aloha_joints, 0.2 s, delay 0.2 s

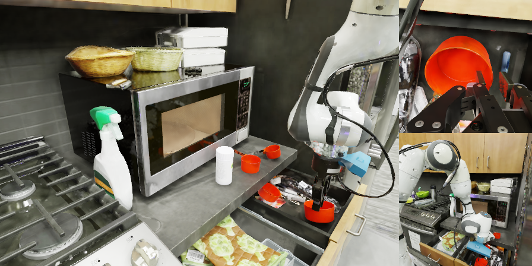R joints -28 32 -6 -137 30 162 -70, 355 -266 -53, -4 12 -99, -13 98 12, 24. Camera 147 451 451, 66 -65 -38, -70 -71 1
[-0.490, 0.567, -0.101, -2.392, 0.522, 2.831, -1.221, 0.28]

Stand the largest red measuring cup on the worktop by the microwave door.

[-0.551, 0.629, -0.037, -2.356, 0.567, 2.877, -1.278, 0.27]
